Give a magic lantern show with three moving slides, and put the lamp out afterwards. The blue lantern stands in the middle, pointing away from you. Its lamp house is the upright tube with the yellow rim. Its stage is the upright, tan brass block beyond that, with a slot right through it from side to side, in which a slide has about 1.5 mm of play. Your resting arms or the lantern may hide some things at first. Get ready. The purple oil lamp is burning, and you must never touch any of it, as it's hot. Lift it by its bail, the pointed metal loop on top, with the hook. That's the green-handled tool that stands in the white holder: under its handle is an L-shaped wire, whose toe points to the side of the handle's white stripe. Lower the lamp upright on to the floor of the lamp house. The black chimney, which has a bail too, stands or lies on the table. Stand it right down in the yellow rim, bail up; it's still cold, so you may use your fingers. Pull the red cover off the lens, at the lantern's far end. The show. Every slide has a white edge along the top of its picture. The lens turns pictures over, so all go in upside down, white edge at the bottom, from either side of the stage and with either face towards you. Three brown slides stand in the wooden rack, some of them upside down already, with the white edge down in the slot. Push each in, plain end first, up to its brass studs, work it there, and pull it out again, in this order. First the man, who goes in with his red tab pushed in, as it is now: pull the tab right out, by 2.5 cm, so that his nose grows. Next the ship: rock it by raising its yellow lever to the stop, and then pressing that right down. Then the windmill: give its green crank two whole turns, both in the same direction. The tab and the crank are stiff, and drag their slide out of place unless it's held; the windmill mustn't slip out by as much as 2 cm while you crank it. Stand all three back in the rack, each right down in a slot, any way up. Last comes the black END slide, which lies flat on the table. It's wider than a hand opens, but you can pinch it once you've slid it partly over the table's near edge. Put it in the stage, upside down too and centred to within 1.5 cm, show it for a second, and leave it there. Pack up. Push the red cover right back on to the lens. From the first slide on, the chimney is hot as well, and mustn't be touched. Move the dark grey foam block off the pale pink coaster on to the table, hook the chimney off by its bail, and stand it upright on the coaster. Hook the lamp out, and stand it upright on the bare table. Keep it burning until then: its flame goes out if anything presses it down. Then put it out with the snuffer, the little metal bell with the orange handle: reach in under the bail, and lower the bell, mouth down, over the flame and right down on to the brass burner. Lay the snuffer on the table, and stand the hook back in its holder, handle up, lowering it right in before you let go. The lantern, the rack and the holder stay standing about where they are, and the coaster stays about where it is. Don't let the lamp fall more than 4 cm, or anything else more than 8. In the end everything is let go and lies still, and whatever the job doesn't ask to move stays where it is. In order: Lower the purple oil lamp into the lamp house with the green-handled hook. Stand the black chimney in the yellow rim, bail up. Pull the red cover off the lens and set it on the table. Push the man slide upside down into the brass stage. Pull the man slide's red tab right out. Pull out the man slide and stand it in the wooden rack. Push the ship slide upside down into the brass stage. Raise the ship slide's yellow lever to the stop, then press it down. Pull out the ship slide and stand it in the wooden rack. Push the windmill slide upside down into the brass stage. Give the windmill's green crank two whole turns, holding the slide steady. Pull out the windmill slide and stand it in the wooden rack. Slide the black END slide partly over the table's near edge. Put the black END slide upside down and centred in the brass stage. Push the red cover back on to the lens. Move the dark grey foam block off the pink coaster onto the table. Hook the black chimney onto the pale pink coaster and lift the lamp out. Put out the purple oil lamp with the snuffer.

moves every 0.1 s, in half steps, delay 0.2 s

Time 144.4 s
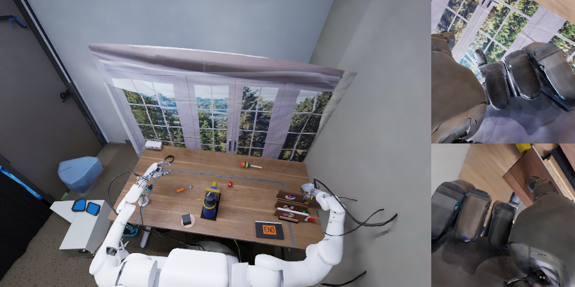C545 R664783405517598496479500402010e619708301 L438741431591534524474500597032e388741298

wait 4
R498504502
R496512502
R496514500500498498493
R498516498
R498516496
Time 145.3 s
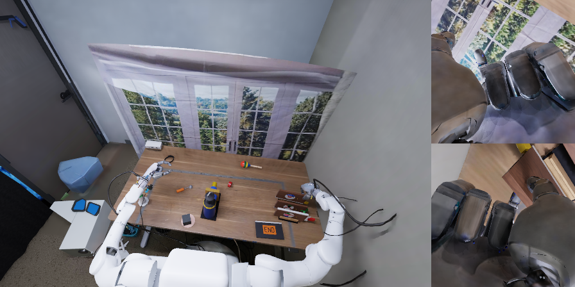C545 R664783406517598497479501402010e619709301 L438741431591534524474500597032e388741298

R498516498
R500518498
R500518498
R500512500
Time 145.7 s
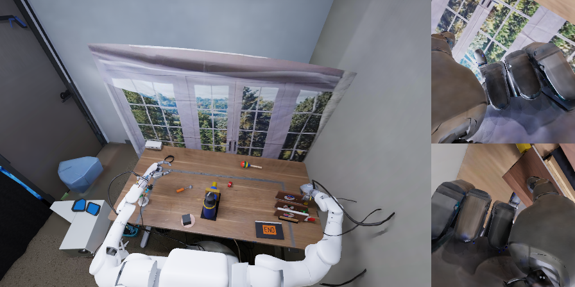C545 R664786405518598497479500402010e619710301 L438741431591534524474500597032e388741298

R500512500
R498514500
R500514498
R500514500
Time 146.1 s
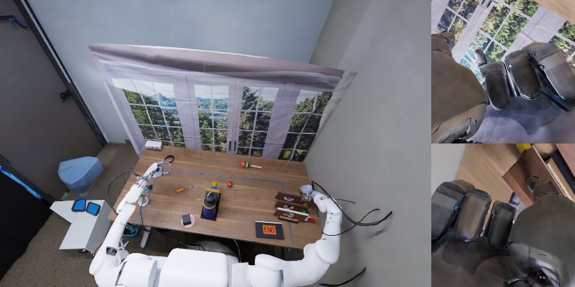C545 R664789405518598497479500402010e618711302 L438741431591534524474500597032e388741298

R500514500
R498514500
R500512500
R500514500
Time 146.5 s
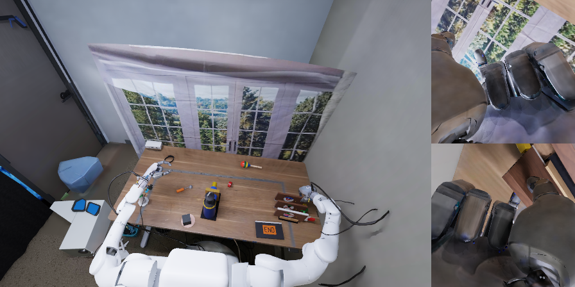C545 R664792405518598497479500402010e617712303 L438741431591534524474500597032e388741298

R498512500
R498508498
R500500500
hold
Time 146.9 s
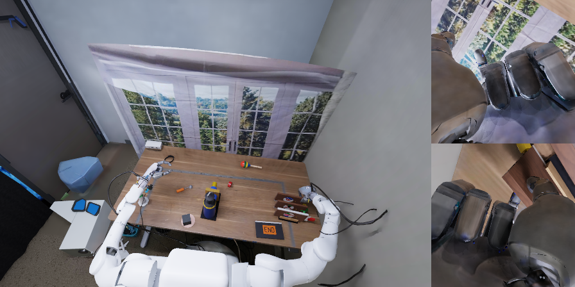C545 R664793406518598497479501402010e617712305 L438741431591534524474500597032e388741298

hold
hold
hold
R500502500500500500514
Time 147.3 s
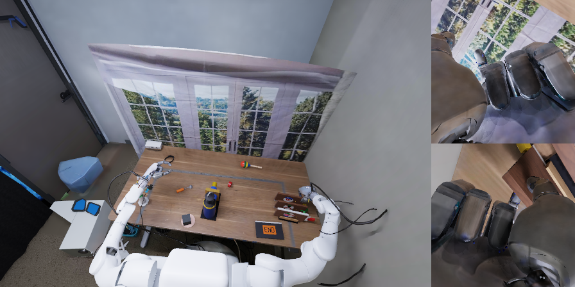C545 R664793406518598497479501402010e617712305 L438741431591534524474500597032e388741298

R500502500500500500507
hold
hold
hold
hold
